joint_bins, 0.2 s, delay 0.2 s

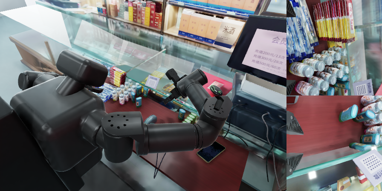R joints -86 -47 90 -94 -51 44 43, 536 -96 117, 10 49 -87, 98 -20 0, 36. L joints 29 16 38 -150 15 64 -38, 370 342 113, 78 -22 -59, -26 -97 2, 108. Camera -178 -465 866, 59 46 -67, 62 -78 0

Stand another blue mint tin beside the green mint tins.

142 150 109 128 96 146 76 85 128 128 128 128 128 128 128 255
